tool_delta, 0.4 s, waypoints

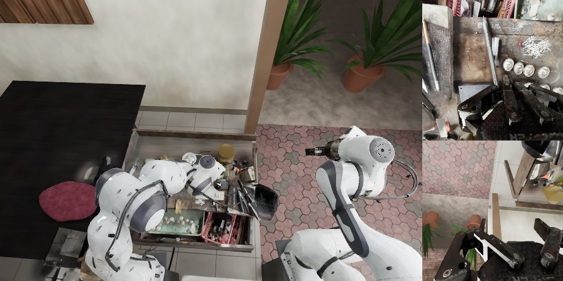R 426 834 474, -5 87 49, -100 -1 -8, 88. L -31 1212 446, 0 100 0, -100 0 3, 4. Camera 1240, -2 84 54, 100 2 0

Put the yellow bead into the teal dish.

L468523472500501533496
